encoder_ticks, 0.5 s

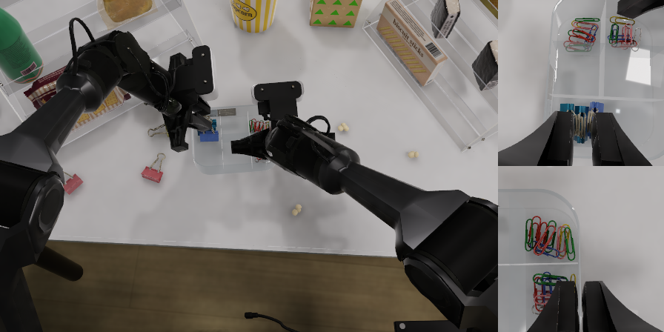R joints 41 114 -76 -26 34 58, 363 -32 44, 42 4 -91, 12 -99 1, 2. L joints -15 121 -88 -33 60 84, 392 96 72, 5 -50 -87, -99 -10 0, 11. Camera 7 6 850, 36 1 -93, 4 -100 0
2514,3346,1184,1750,2436,2703,2,1875,3422,1046,1673,2731,3004,11

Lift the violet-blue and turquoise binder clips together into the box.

2514,3346,1184,1750,2436,2703,0,1871,3437,1046,1669,2717,3014,7
